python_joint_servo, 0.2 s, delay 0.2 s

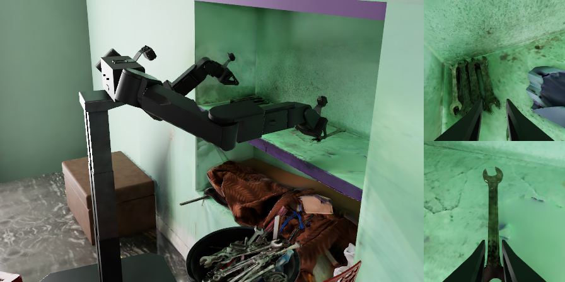R joints -69 59 66 -70 -76 10 42, 610 -408 80, 72 23 -66, 33 -94 3, 20. L joints 43 -27 -16 99 26 8 -76, 582 267 132, 84 -5 -54, -13 -99 -11, 29. Camera -327 -1708 626, 35 87 -34, 93 -37 0
right.servo_j([-1.202, 1.024, 1.156, -1.223, -1.334, 0.179, 0.736])
right.gripper.move(0.020)
left.servo_j([0.748, -0.475, -0.281, 1.728, 0.460, 0.148, -1.321])
left.gripper.move(0.029)

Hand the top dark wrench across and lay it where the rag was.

right.servo_j([-1.153, 0.995, 1.168, -1.110, -1.333, 0.215, 0.675])
right.gripper.move(0.000)
left.servo_j([0.761, -0.459, -0.284, 1.563, 0.409, 0.262, -1.318])
